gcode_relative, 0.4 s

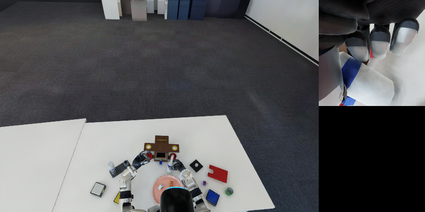R 343 -41 57, 12 92 -38, -88 28 40, 34, tips -13 -75 125, -14 -121 125, -1 -82 78, 13 -84 73, 29 -89 66. L 297 95 257, -17 -58 80, 95 -31 -2, 42, tips 18 62 135, 17 117 134, 20 80 82, 32 83 74, 44 86 63. Camera -127 66 1125, 68 -3 -73, -1 -100 3

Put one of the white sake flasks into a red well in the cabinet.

T1 G91 G1 X29.0 Y-9.3 Z0.1 A0.0 B0.0 C0.0 S0.0
T2 G91 G1 X0.0 Y0.0 Z0.0 A0.0 B0.0 C0.0 S46.0
